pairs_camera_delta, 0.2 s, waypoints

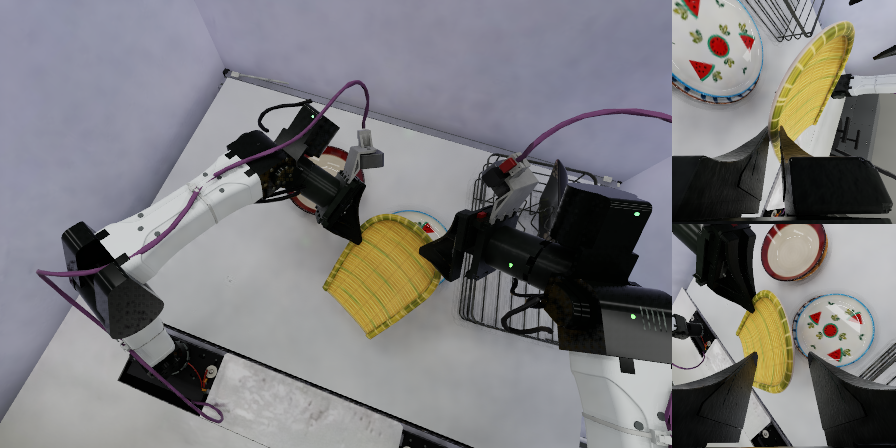R 164 30 493, -56 -35 75, 83 -24 50, 58. L 40 20 578, 79 50 35, 16 39 -91, 11. Camera 748, -1 -34 -94

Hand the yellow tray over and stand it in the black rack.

R: position x=-3 y=+6 z=+23 rotation rx=-2.6 ry=-0.6 rz=+0.2 grip=+1 | L: grip=-11
